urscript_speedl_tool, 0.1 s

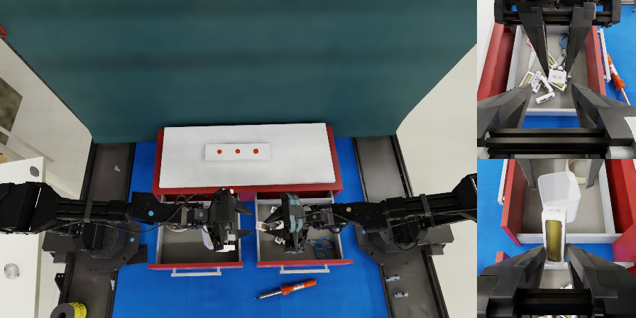R 76 811 156, -80 59 -2, -2 0 100, 19. L 25 764 160, 85 53 4, 4 1 -100, 41. Camera 1012, 0 91 41, 100 0 0

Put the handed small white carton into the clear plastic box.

speedl(in_tool([0.000, 0.000, 0.000, 0.02, 0.01, -0.03]), a=5) # right
rq_move(237) # right
speedl(in_tool([0.003, 0.004, 0.000, 0.00, 0.00, 0.00]), a=5) # left
rq_move(93) # left
